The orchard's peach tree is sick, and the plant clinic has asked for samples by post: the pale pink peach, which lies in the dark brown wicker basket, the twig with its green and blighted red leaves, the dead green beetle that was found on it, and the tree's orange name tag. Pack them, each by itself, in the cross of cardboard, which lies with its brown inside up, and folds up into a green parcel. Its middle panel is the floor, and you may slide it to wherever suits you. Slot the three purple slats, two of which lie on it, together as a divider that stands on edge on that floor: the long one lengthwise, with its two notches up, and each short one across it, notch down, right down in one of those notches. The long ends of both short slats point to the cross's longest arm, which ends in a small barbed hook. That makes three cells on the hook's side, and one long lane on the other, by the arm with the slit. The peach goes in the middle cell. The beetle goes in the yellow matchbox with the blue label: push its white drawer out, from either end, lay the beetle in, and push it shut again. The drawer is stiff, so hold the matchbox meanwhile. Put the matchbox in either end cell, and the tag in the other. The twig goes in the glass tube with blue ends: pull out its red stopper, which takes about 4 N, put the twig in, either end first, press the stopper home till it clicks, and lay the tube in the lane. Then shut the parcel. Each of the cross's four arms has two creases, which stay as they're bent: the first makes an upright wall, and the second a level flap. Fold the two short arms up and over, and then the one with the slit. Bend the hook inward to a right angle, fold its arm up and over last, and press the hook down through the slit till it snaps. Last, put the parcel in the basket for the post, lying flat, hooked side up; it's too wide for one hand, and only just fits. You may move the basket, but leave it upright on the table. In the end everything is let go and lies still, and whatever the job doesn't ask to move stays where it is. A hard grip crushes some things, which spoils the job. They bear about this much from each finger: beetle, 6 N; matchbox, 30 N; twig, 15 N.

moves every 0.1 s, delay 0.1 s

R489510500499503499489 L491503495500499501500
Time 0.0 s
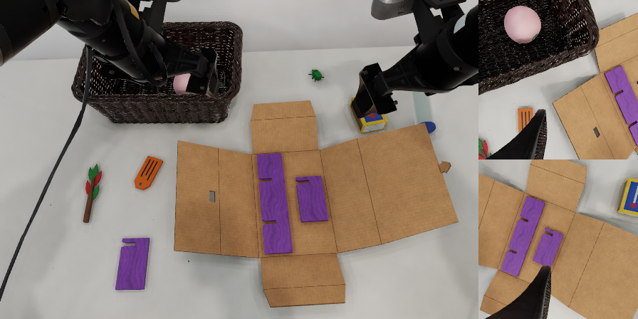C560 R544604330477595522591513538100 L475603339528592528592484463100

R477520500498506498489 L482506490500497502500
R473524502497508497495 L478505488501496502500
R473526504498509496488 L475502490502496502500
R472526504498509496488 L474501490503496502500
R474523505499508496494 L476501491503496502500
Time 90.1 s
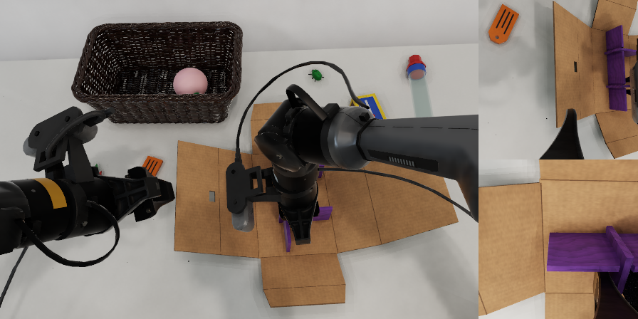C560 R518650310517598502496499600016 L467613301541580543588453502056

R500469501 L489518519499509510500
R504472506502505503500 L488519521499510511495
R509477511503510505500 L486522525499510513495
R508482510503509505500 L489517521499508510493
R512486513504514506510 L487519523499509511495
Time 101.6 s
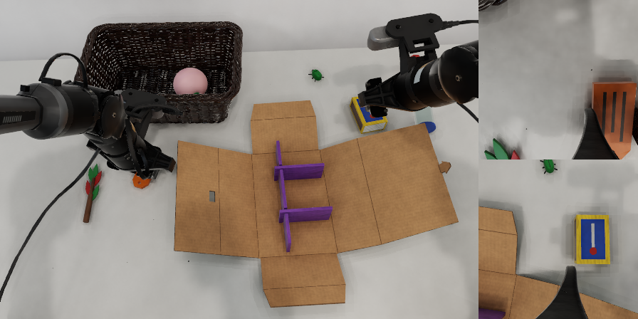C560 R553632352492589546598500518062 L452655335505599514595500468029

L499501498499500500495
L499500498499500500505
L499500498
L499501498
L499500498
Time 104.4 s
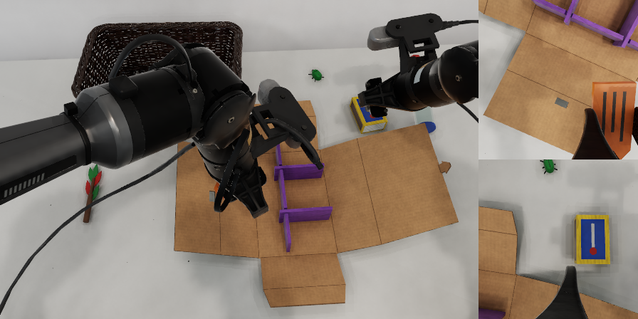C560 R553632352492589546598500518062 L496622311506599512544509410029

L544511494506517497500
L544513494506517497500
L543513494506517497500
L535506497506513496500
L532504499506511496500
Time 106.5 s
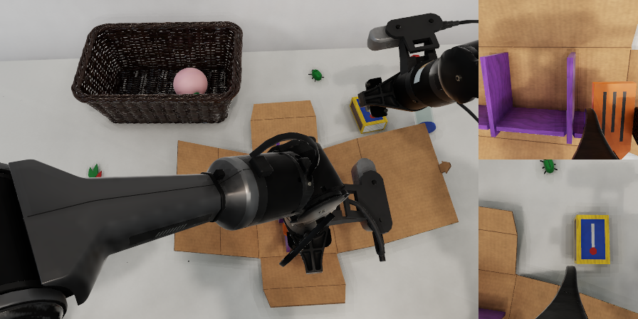C560 R553632352492589546598500518062 L519640303510598515506514401029

L508493502502501498500
L504495501
L501497501
hold
hold
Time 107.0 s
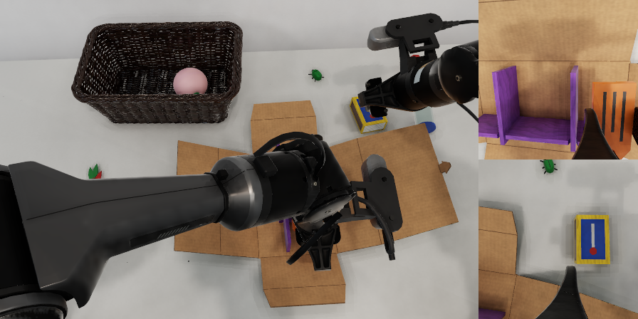C560 R553632352492589546598500518062 L522639303513598517505516401029

L500510499
L501518499
L502522498
L500524497499500500500
L499522497
L499519498
L499516499
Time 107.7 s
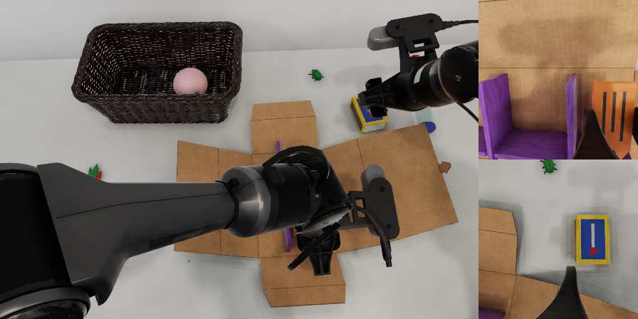C560 R553632352492589546598500518062 L523645303513598517504517401029

L498515499
L498515498
L497515498
L497515498
L497512498
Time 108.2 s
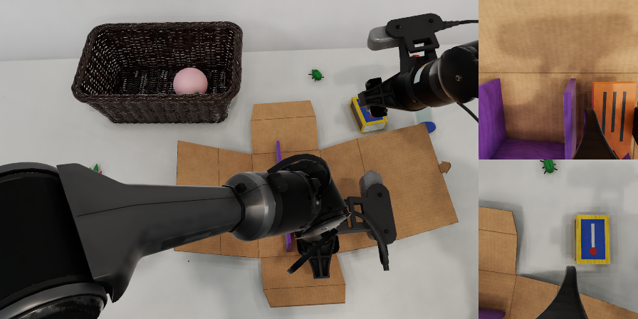C560 R553632352492589546598500518062 L523649303514598517504517401029

L497509498
L497507498
L497507498
L497507498
L498505499
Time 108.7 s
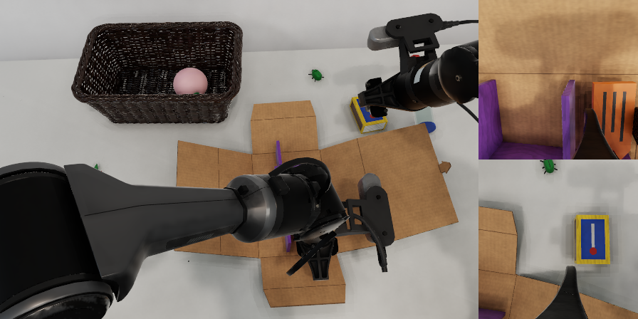C560 R553632352492589546598500518062 L523650303514598517504517401029

L499503499
hold
hold
hold
L500500500500500500514
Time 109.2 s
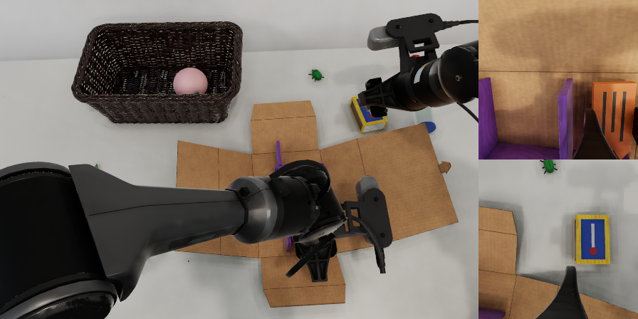C560 R553632352492589546598500518062 L523651303513598517505516401029

L500500500500500500508
hold
hold
hold
hold
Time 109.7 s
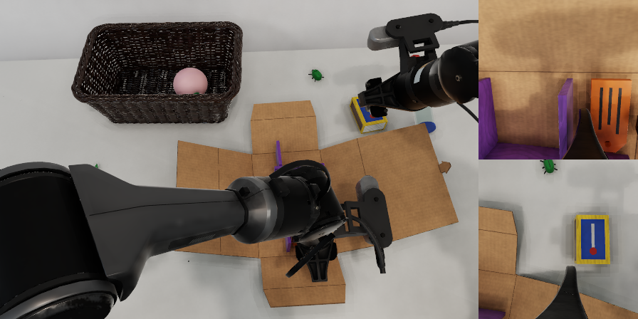C560 R553632352492589546598500518062 L523651303513598517505516401037

hold
L500483500
L499466500
L500453504500498499500
L502446508501497497500
L502450523502491493507
L502455537503486489507
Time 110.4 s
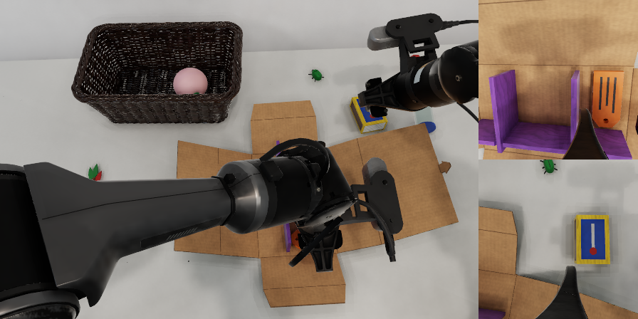C560 R553632352492589546598500518062 L523639304514597518506517402039

L499459549503481487510
L497459552504479486507
L493459552504479486509
L490459552504479486506
L487463548504481487500
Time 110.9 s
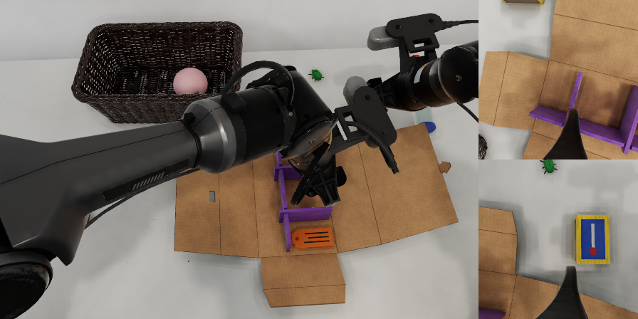C560 R553632352492589546598500518062 L522626323523593528534519408055

L486467544504483488500
L487471537503485490500
L485473536503485490507
L482474536503484491507
L481477534503485491500
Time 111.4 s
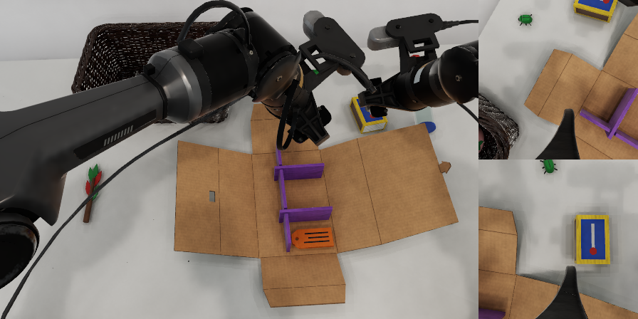C560 R553632352492589546598500518062 L515617339526589537556517419061

L477480534502485492506
L473484534502484492506
L474485532502485493500
L472490531501485493507
L469494530500484494506
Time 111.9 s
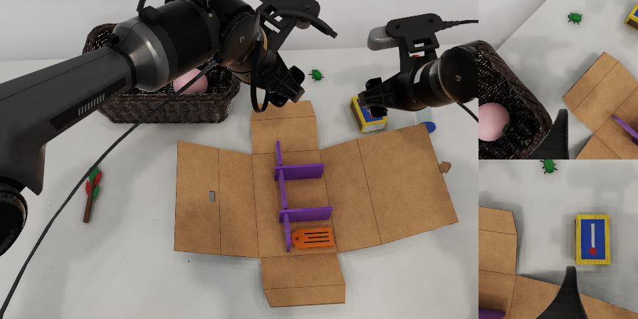C560 R553632352492589546598500518062 L505614351525587543574512433070

L468498528500485495500
L467503526498484495507
L465506524498484496507
L465508523498485496500
L464510520498485497506
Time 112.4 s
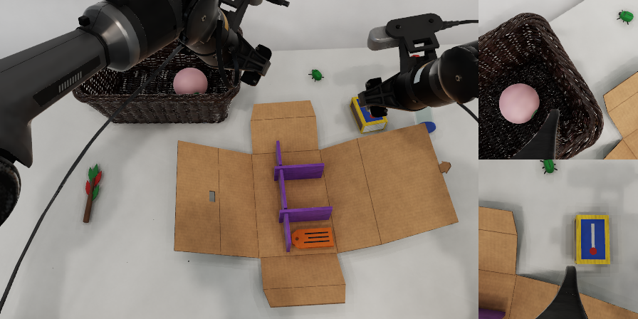C560 R553632352492589546598500518062 L492616360519587545587506451080

L462512518497485497506
L463514514496485497500
L473511510497489498500
L478509507498491498500
L480508506498492499500
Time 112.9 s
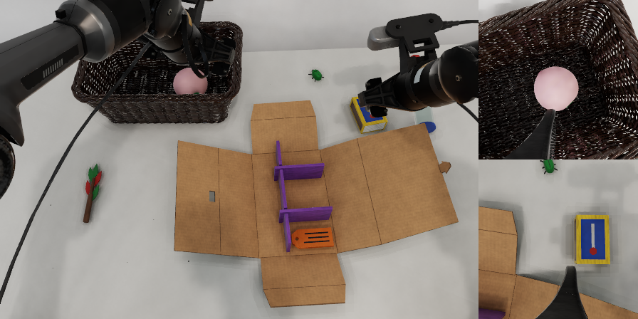C560 R553632352492589546598500518062 L478621366513589544595502468086

L482508505498493499500
L483507505499494499500
L484506504499495499500
L487504504499496499500
L489503504499496499500
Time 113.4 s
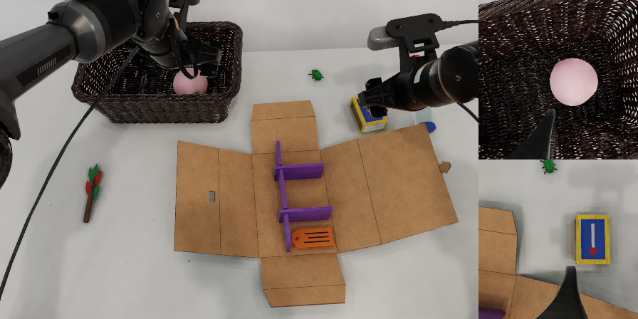C560 R553632352492589546598500518062 L472625367511590543597500476086

L490503503499496499500
L490503503499496499500
L491503503499496499500
L493502502500497499500
L495500502
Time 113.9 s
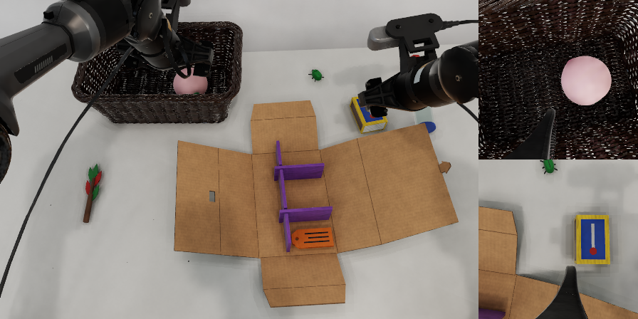C560 R553632352492589546598500518062 L469626368509590542598499480086

L497499502
L498498502
L498498502
L498498502
L498498501
L498498501
hold
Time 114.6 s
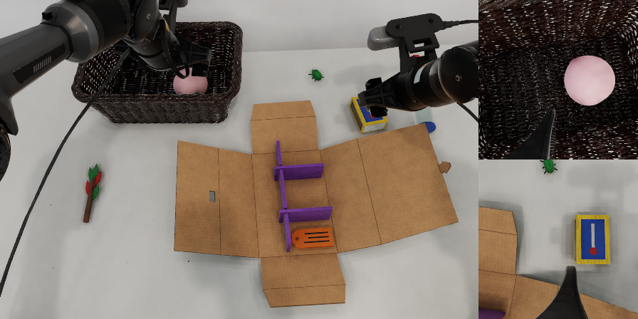C560 R553632352492589546598500518062 L468627368509590542598499481086

hold
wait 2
L502512506
L502526512
L502524511
L502525512
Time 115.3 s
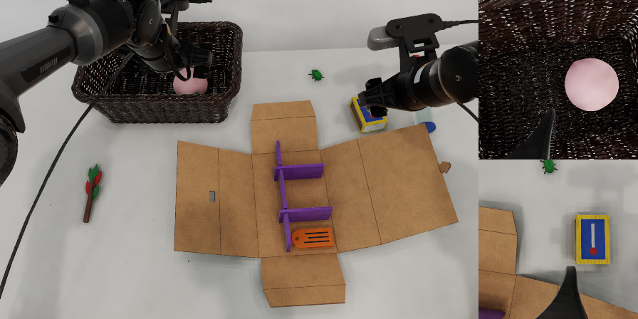C560 R553632352492589546598500518062 L468631370509590542598499481086

L502522513
L502520514
L501519512
L501515511
L501512510
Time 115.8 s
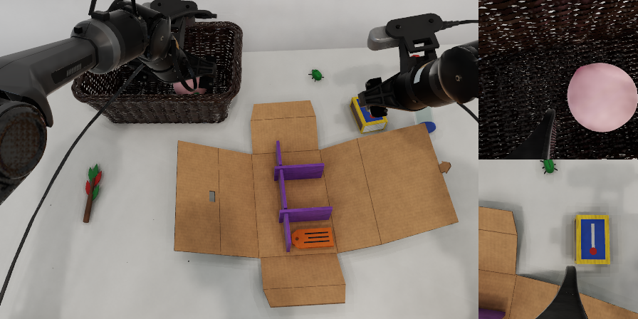C560 R553632352492589546598500518062 L469640373509591541598498481086

L501508508
L501507507
L501507507
L501507508
L501507508
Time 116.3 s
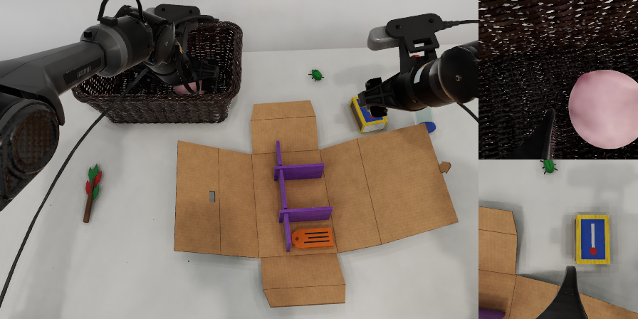C560 R553632352492589546598500518062 L469644375509590542598498481086

L501507507
L500505505
L500503504
L500501503
L500500503
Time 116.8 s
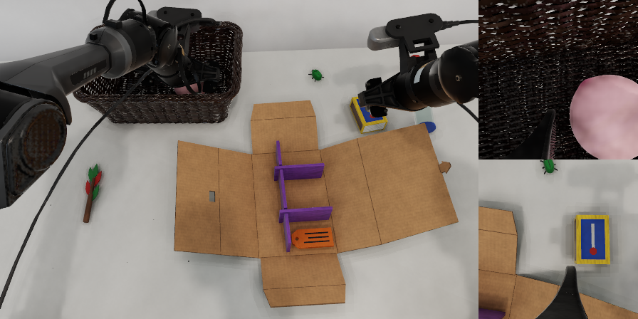C560 R553632352492589546598500518062 L469646377509590542598498481086

L500500503
L500500503
L500500502
hold
L500500501500500501495
L500500501500500500495
L500500500500500500492
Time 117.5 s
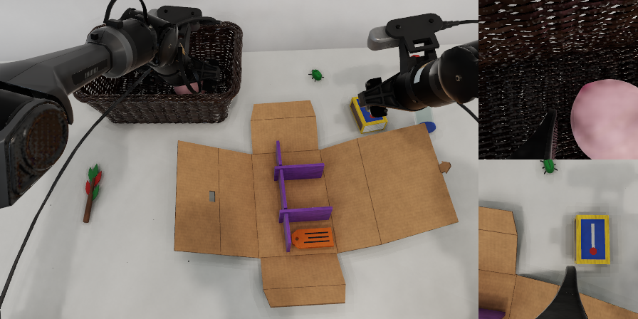C560 R553632352492589546598500518062 L469646378509590543598499481083

L500501499499500500492
L500501499499500500492
L500501499499500500492
L500501498499500500492
L500501498499500500492
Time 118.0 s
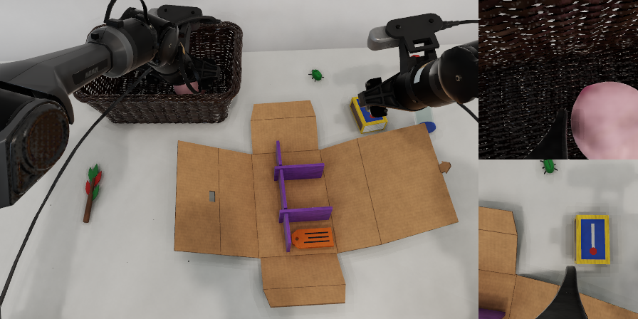C560 R553632352492589546598500518062 L469646378509590543598499481068

L500501498499500500492
L500500499500500500492
L500500499500500500492
L500500499500500500492
L500500499500500500494
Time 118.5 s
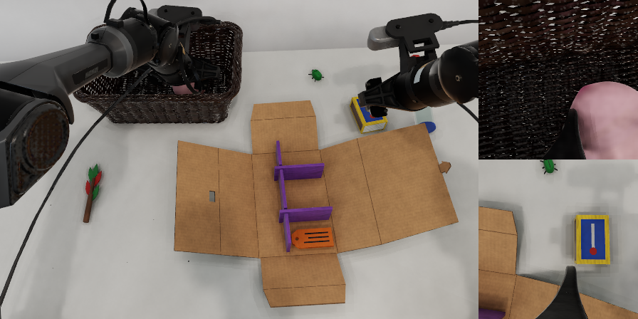C560 R553632352492589546598500518062 L469646378509590542598499482054

L500500499500500500495
L500500499500500500495
L500500499500500500506
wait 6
R508494488498500500500 L500487501
R515489476496501500500 L500474501
R521486465495501499500 L500464500
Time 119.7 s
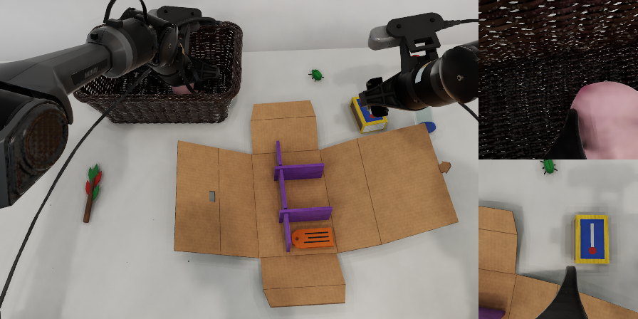C560 R554631351492588546598500518062 L469646377509590542598499482054

R517492470495502499500 L501469501
R511498481496501500500 L501466501
R505501490497501500500 L500462501
R503502494 L500461500
R503502494 L503457498
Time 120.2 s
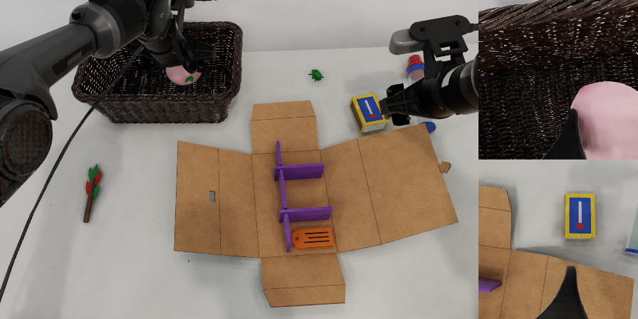C560 R558627344493590543599500517062 L469633377508590542598499482054

R502502495 L505456495
R502502495 L505465495
R502502495 L515476486500499500500
R502501497 L524485477500498500500
R501501498 L529490472499497499500
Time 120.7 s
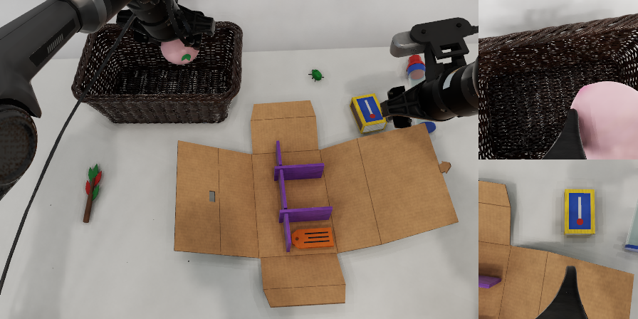C560 R559628343493590542599500517062 L471619375508590542598499482054

L529494469499496500500
L528497468499495500500
L528498468500495500500
L519498477500496500500
L519500478500496500500
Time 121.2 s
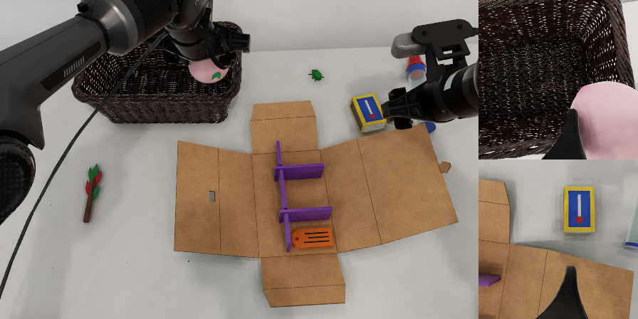C560 R559628343493591542599500516062 L484617362507590542599498487054

L522501475500496501500
L525502470500495501500
L520501477500497501500
L519503477500497500500
L521505475500496500500
